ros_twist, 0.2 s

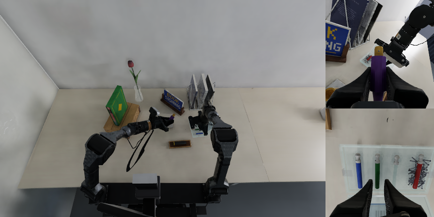R 381 -293 28, 1 0 -100, 99 11 1, 19. L 364 -87 163, 35 -88 -30, -77 -46 45, 22. Camera -100 -24 1043, 53 -2 -85, -2 -100 1

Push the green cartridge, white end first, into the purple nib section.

right_twist: {linear: {x: -0.001, y: 0.000, z: -0.013}, angular: {x: -0.02, y: 0.00, z: 0.01}}
right_gripper: {position: 0.020}
left_twist: {linear: {x: 0.000, y: 0.000, z: 0.000}, angular: {x: 0.00, y: 0.00, z: 0.00}}
left_gripper: {position: 0.000}
